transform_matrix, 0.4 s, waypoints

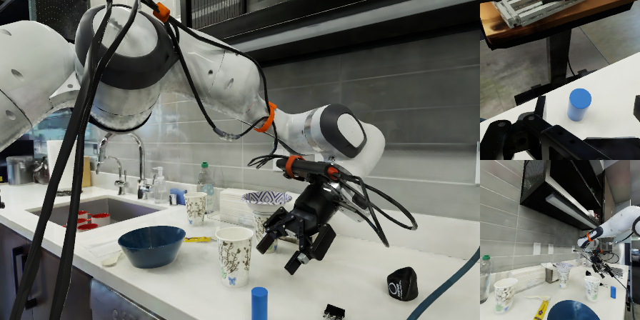R 494 -150 110, -72 26 -64, 33 94 1, 89. Camera 103 -432 337, 73 67 -9, 67 -74 -1
matrix: -0.607 0.331 -0.722 0.494 0.208 0.944 0.257 -0.150 0.767 0.005 -0.642 0.110; gripper: 0.089

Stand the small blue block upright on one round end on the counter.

matrix: -0.605 0.325 -0.727 0.488 0.209 0.946 0.250 -0.150 0.768 0.000 -0.640 0.112
